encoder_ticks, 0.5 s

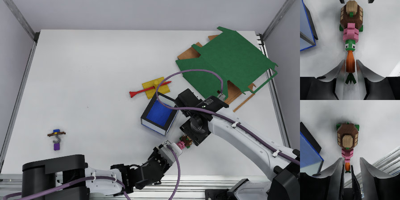R joints 36 88 62 -64 12 84, 209 -158 94, 12 -18 -98, -76 -65 2, 34. L joints -78 106 34 43 -28 -12, 152 -81 30, 60 -67 -43, -75 -66 -1, 16. Camera 1 -7 860, 42 0 -91, 1 -100 0
2454,3050,2758,1320,2190,3004,34,1155,3251,2440,2533,1734,1909,16

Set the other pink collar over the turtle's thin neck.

2522,3052,2743,1330,2362,3103,35,1155,3251,2440,2533,1734,1909,0
